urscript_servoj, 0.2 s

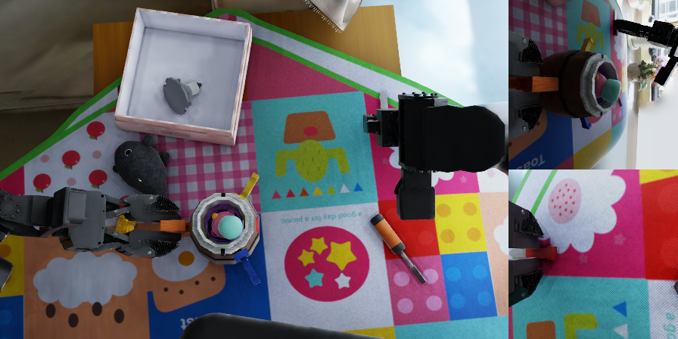R joints -58 -50 87 -91 65 -24 49, 465 -231 17, 34 -2 -94, 4 100 -1, 11. L joints -10 48 -37 -84 18 -15 -64, 313 126 66, -8 -88 -47, -100 8 1, 16. Camera 144 16 1115, 23 -2 -97, -9 -100 0
servoj([-1.0087, -0.8723, 1.5240, -1.5968, 1.1352, -0.4108, 0.8537]) # right
rq_move(221) # right
servoj([-0.1743, 0.8423, -0.6404, -1.4633, 0.3078, -0.2670, -1.1253]) # left
rq_move(205) # left

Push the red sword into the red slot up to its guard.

servoj([-1.0095, -0.8715, 1.5238, -1.5994, 1.1315, -0.4140, 0.8573]) # right
rq_move(255) # right
rq_move(255) # left
